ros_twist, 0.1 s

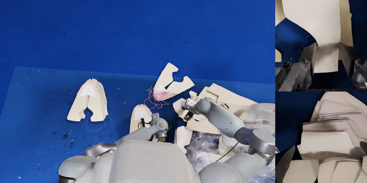R 426 -294 62, 13 13 -98, 93 -36 8, 101. L 258 -90 56, 1 -2 -100, 26 -96 2, 35. Camera 61 27 1447, 33 2 -94, 7 -100 1

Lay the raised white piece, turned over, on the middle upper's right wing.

right_twist: {linear: {x: 0.000, y: 0.000, z: 0.000}, angular: {x: 0.00, y: 0.00, z: 0.00}}
right_gripper: {position: 0.101}
left_twist: {linear: {x: -0.003, y: -0.003, z: -0.002}, angular: {x: -0.01, y: 0.02, z: 0.02}}
left_gripper: {position: 0.033}
